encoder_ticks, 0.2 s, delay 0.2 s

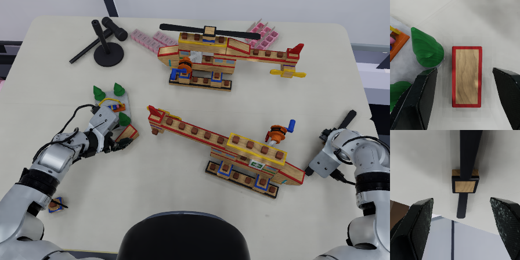R joints -45 -68 32 31 -63 -42 49, 328 -369 53, 35 -34 -87, 67 75 -2, 55. L joints -44 67 -44 14 -51 26 -32, 352 193 41, 51 -49 -71, -69 -73 0, 54. Camera 63 -5 700, 42 1 -91, 1 -100 0
1536,1270,2406,2402,1333,1571,2607,55,1550,2806,1544,2206,1468,2346,1688,54

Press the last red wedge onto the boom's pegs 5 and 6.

1536,1270,2406,2402,1333,1571,2607,56,1558,2772,1529,2247,1492,2314,1683,55
